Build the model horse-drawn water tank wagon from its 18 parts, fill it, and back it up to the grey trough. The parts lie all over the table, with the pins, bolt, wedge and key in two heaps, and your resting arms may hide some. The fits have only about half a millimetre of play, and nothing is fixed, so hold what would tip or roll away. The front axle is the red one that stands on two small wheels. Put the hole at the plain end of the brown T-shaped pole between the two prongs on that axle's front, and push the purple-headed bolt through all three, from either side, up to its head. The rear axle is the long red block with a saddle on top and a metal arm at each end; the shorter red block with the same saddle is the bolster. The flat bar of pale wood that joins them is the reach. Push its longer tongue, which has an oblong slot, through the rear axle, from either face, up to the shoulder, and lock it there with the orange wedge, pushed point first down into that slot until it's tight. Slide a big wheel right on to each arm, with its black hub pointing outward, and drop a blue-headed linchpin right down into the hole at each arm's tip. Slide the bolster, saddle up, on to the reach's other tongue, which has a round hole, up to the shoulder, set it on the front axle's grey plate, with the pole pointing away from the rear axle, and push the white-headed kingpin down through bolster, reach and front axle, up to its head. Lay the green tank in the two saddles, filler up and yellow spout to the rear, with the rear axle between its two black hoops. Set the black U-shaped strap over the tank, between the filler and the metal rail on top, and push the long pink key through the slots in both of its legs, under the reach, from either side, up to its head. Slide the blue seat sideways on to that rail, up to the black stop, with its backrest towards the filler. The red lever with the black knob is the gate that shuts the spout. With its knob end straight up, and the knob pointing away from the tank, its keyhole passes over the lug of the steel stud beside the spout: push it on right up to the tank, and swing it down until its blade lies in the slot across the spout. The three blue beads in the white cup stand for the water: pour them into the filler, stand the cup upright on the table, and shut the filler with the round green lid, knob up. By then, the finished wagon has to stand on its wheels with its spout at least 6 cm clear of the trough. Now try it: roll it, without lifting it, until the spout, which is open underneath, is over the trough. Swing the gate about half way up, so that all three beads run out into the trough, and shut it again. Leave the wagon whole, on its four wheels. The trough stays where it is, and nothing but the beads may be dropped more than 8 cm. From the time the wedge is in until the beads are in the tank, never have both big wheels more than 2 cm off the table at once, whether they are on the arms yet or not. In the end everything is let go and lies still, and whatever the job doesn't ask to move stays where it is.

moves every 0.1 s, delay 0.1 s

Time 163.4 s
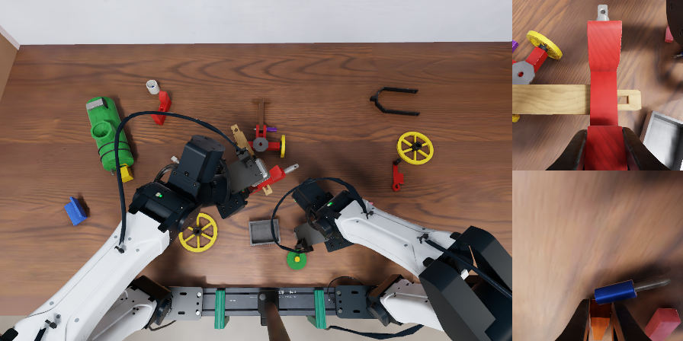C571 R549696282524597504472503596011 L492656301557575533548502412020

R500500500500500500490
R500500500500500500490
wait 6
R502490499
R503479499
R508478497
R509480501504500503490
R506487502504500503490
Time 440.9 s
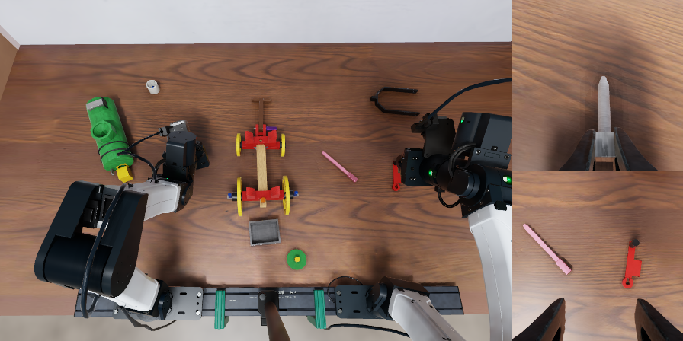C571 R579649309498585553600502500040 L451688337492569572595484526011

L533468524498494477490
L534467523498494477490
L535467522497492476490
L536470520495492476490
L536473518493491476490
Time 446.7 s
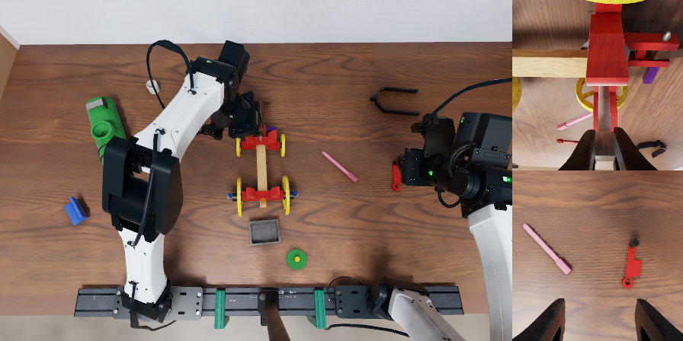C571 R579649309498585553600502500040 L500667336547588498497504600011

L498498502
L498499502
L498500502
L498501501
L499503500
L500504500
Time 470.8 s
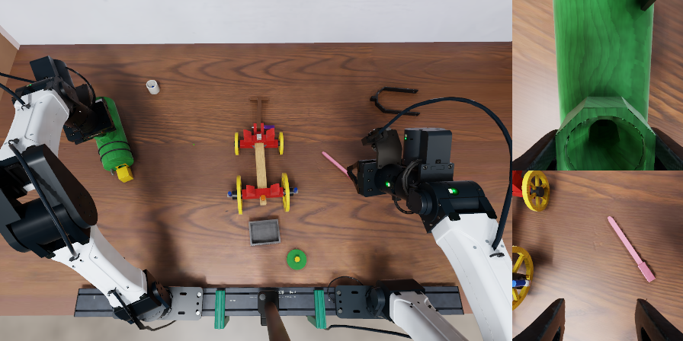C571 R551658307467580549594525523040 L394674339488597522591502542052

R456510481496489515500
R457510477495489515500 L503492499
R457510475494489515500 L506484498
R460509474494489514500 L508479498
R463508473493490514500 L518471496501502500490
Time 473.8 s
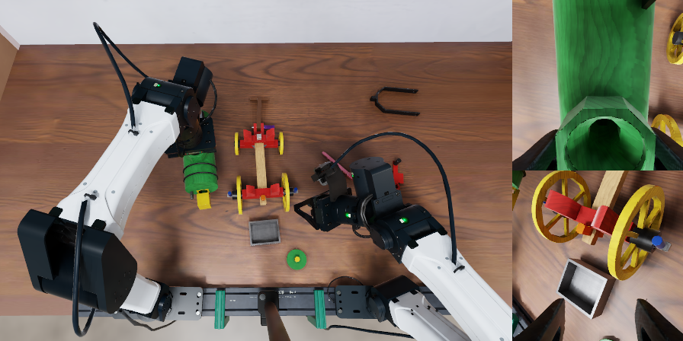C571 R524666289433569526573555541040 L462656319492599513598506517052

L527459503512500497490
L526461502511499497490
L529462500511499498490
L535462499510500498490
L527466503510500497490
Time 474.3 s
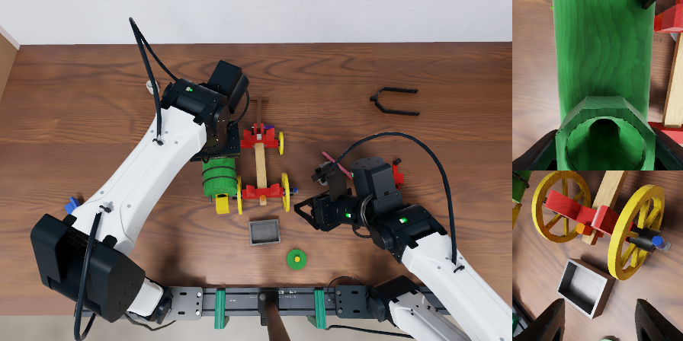C571 R524666289433569526572555541040 L474651315493598516599505512052

L526470504509499497490
L529474502507499498490
L531474501507500498490
L535474500507501497490
L533474500507500497490
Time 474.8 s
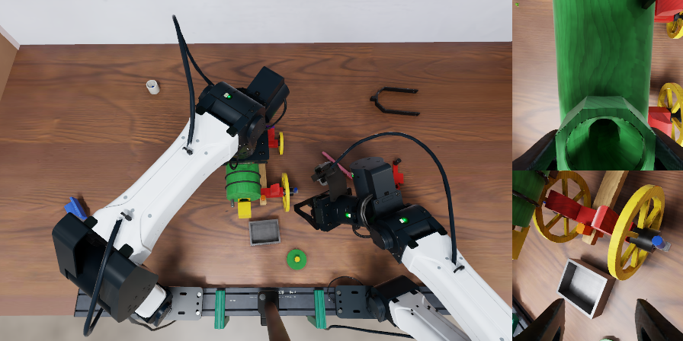C571 R524666289433569526572555541040 L488648312494598518600505507052

L522476504507499497490
L515479506508498497490
L509480507507498497490
L506482509507497498490
L505484509507498497490
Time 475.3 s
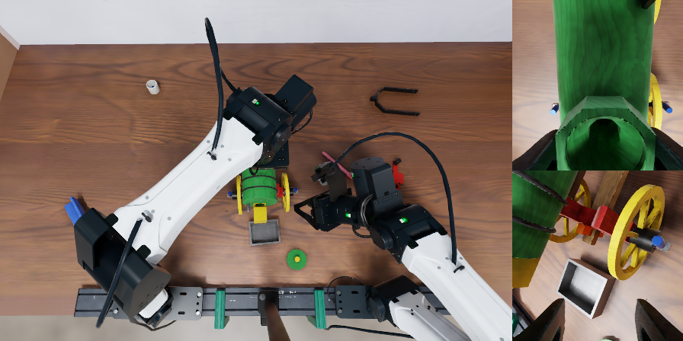C571 R524666289433569526572555541040 L496648309495598518600504505052

L503486510508498497490
L501488510508498497490
L498492507506498498490
L496494505505499499490
L497493506506499499490
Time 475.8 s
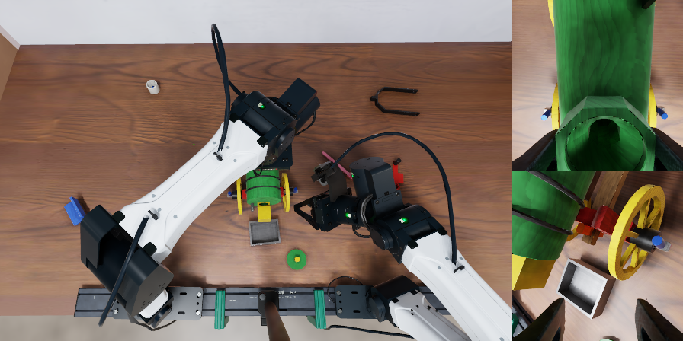C571 R524666289433569526572555541040 L498651310495598519600504506052

L498491506506499498490
L498488506506499498490
L498487506506499498490
L498488506506499498490
L498487506506499498490
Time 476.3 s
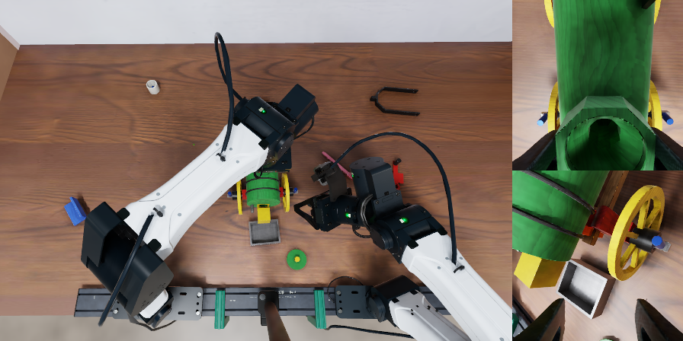C571 R524666289433569526572555541040 L498654310495598519600504506052

L498487506506499498490
L498488505506499498490
L497488504505499499490
L497489503504499499490
L497489503504499499490
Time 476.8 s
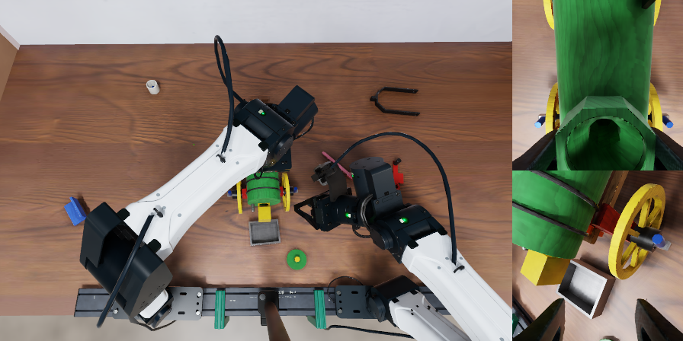C571 R524666289433569526573555541040 L498655311496598521600503507052

L497489503504499499490
L497489503504499499490
L497489503504499499490
L497489503504499499490
L497489503504499499490
L498490503504500499490
L498490504504500499490
L499490503503500499490
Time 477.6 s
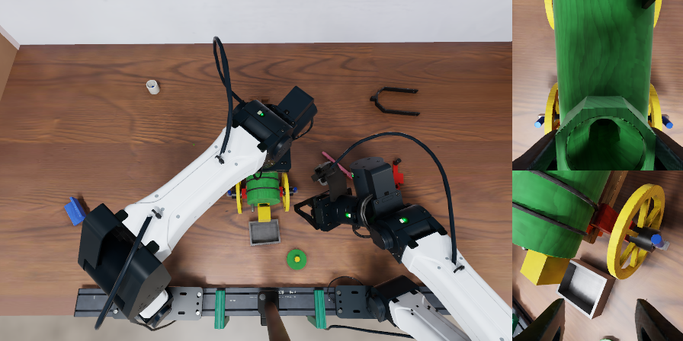C571 R524666289433569526573555541040 L497654311496598521600503507052

L499491503
L500493502
L501494502
L502496501
L502497501
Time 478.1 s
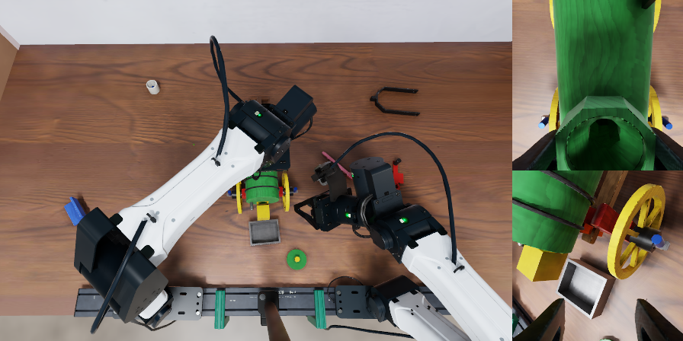C571 R524666289433569526573555541040 L497653311496597524600503507052

L502497501
L502497501
L502497501
L502497501
L502498501
L502498500
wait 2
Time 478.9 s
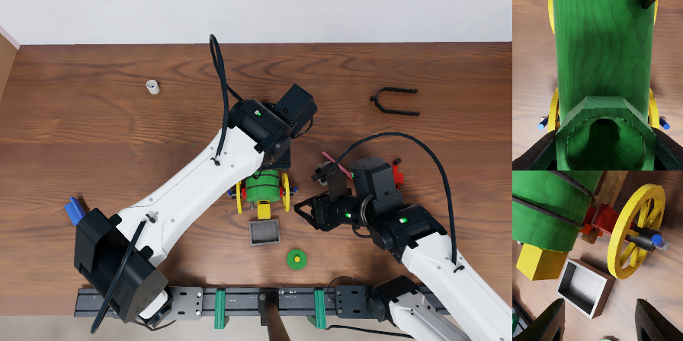C571 R524666289433569526573555541040 L497652312496597524600502507052

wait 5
L498503503499499500490
L497505505498499500490
L497505504
L496507505497499501490
L496509505497498501490
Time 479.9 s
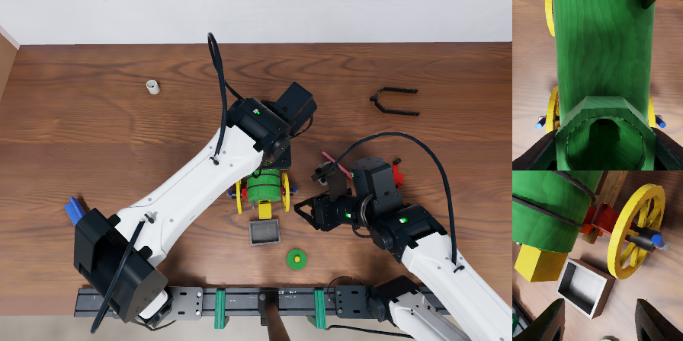C571 R524666289433569526573555541040 L498651312498597524600501506052

L497509505497498501490
L497510504497498502490
L498511504497499502490
L498512504497499502490
L498513503497499502490
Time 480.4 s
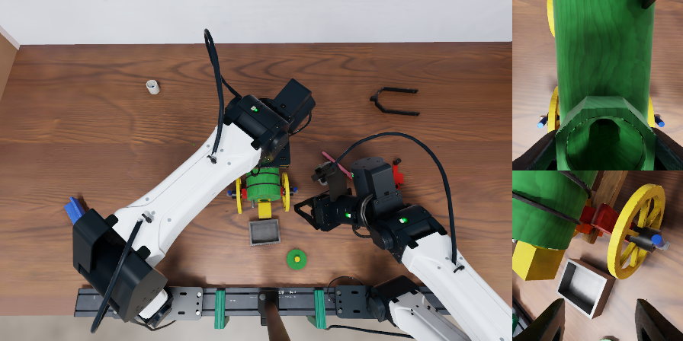C571 R524666289433569526573555541040 L497651312498597523600500507052

L498511503497499502490
L499508502
L499504501
hold
hold
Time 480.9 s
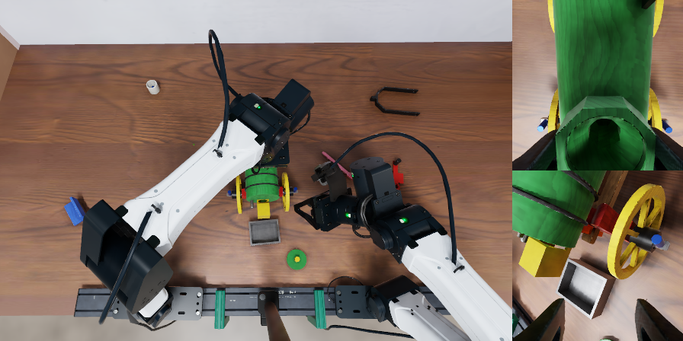C571 R524666289433569526573555541040 L497654313496598521600502508052

hold
L500501500
L500502500
L500504500
L500505500
L500506500
L498507499
L498509498
L497509497
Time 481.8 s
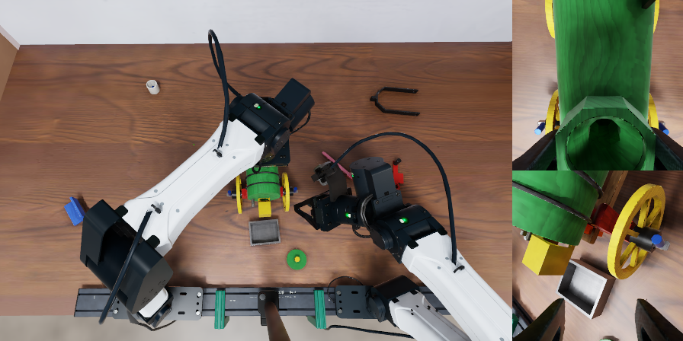C571 R524666289433569526573555541040 L497654314497598522600501508052

L497510496
L496510495
L496510495
L496510495
L496509495
L497507496
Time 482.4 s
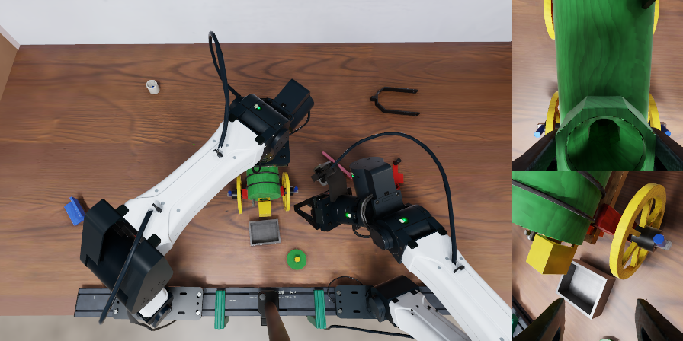C571 R524666289433569526573555541040 L497655314497598522600501508052

L497506496
L497506497
L497506497
L497506498
L498505498
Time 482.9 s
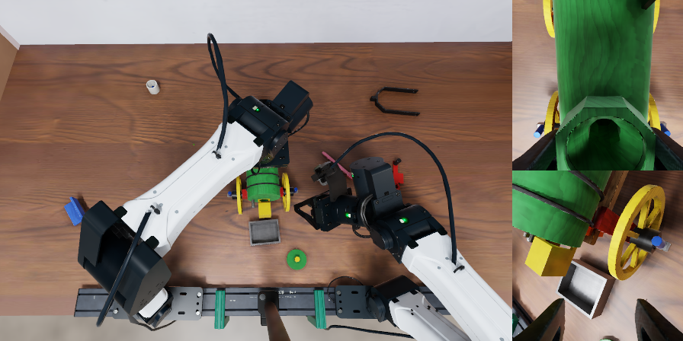C571 R524666289433569526573555541040 L497655313498598522600500507052

L498505499
L498505499
L498505499
L498505499
L498504499
L498504499
L498504499
L498504499
L498504499
L498504499
L499499500500500501490
L500494500
L500492500
L501489501
L502487502
L502486502
L502487503
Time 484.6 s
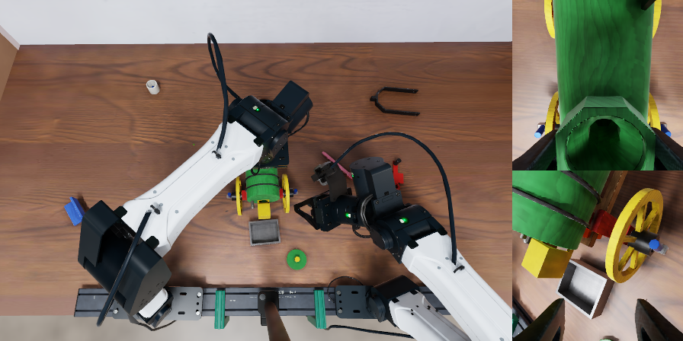C571 R524666289433569526573555541040 L497655313497598521600501507052

L503487503
L503487504
L503487504
L503487504
L504488504503500498490
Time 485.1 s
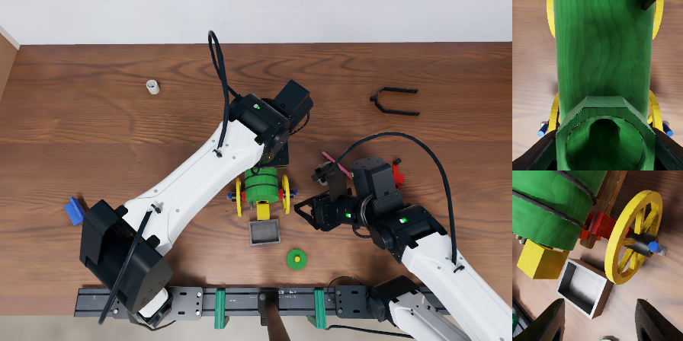C571 R524666289433569526573555541040 L496654312496598519600503507052

L504489505503500497490
L504490504503500497490
L504492503503500497490
L503494502502500498490
L502495502
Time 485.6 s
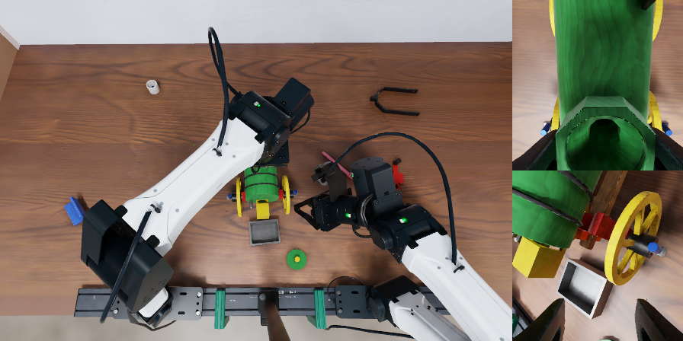C571 R524666289433569526573555541040 L497653313496598520600503507052

L502495502
L502496501
L501497500
L501497500
L501497500
L501497500
L501497500
L501497500
L501497500
L501497500
L501498500
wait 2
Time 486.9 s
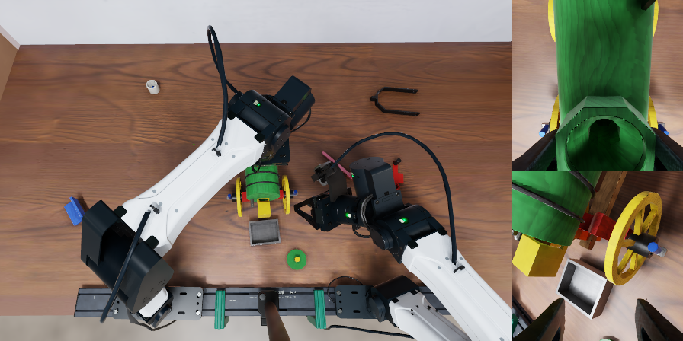C571 R524666289433569526573555541040 L497652313497598521600502507052

hold
L501496496501500500490
L502494492502500500490
L501495491
L499498491502500501490
L498505493
L496512494500500504490
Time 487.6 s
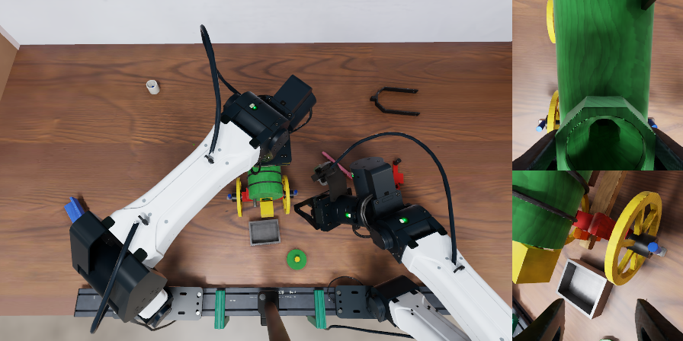C571 R524666289433569526573555541040 L498647312501597525600497508052

L494517494498500505490
L493518494497500506490
L494516495498500505490
L495515495498500505490
L494515495498500505490
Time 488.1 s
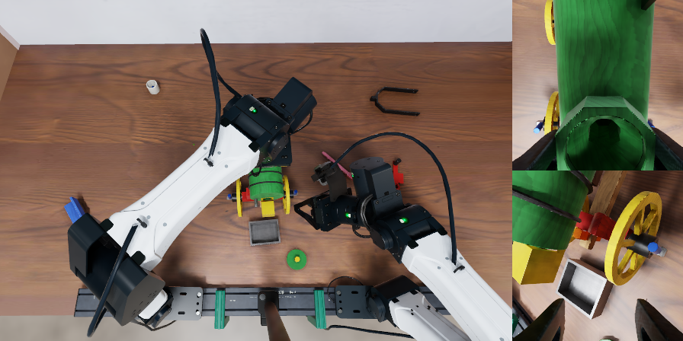C571 R524666289433569526573555541040 L498649312501597526600497508052

L494514494498501505490
L494514494498501505490
L494513494498501505490
L495510496498501504490
L497506498
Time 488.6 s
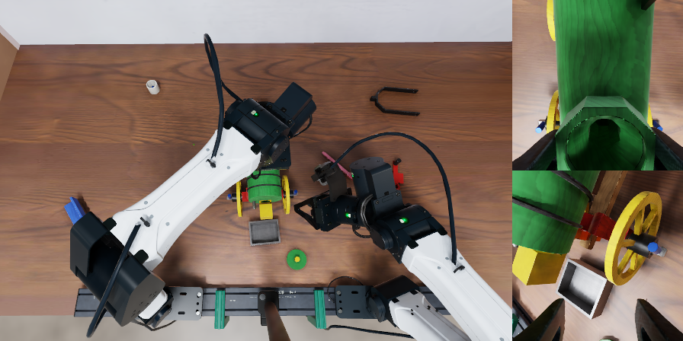C571 R524666289433569526573555541040 L497651311498597525600500508052

L498504499
L499503499
L500502499
L500502500
L500502500
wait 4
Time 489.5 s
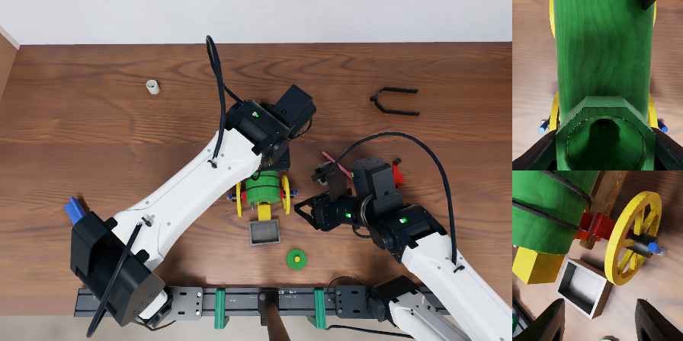C571 R524666289433569526573555541040 L497652311497597525600501508052

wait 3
L500504500
L500506499
L500507499
L501507500499499500490
L502504501
L502503501
L502503501
L502503501
L502503501
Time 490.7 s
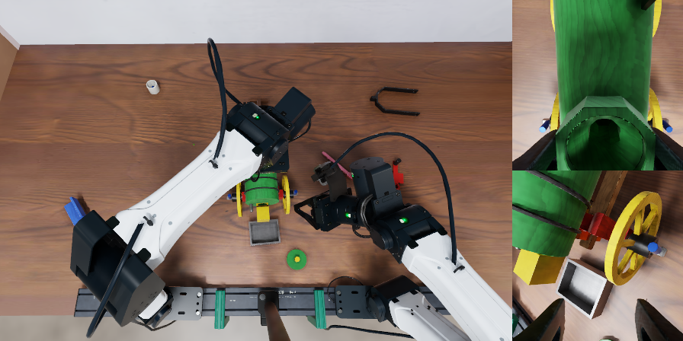C571 R524666289433569526573555541040 L497653311496597524600502508052

L501503500
L501503500
hold
hold
hold
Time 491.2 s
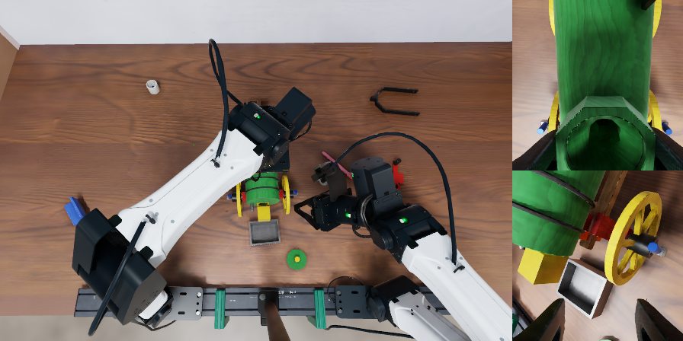C571 R524666289433569526573555541040 L497654311496597524600502508052

hold
L501502499
L500503499
L500504499
L500503499
L501503500
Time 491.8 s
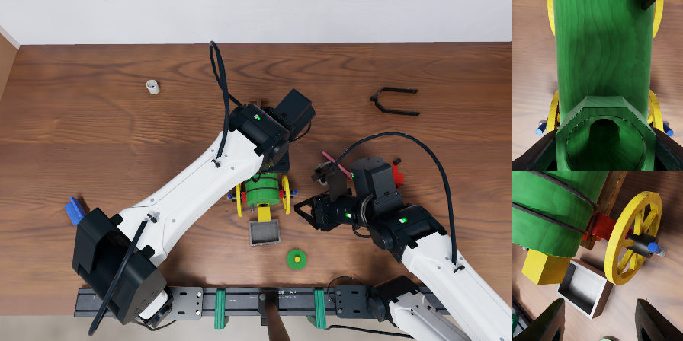C571 R524666289433569526573555541040 L497655311496597523600502509052

L500503499
L500504499
L499503499
L499503499
L499503499
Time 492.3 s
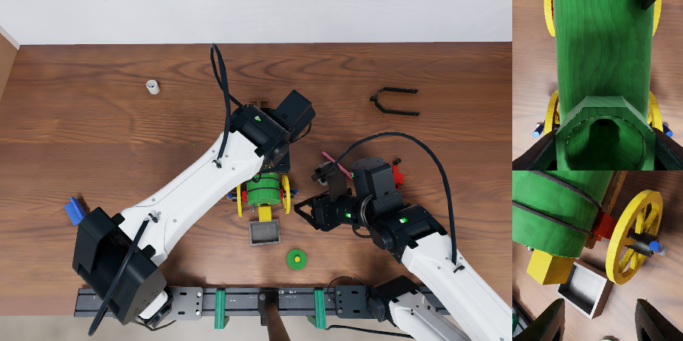C571 R524666289433569526573555541040 L497655311497597524600501508052

L498503499
L498503499
L499503499
L499503499
L499503498
L499503498
L498503498
L499502499
L499502499
L499502499
L499502499
L499502499
R500500500500500500476 L499502499499500501529
R500500500500500500477 L499502499499500501529
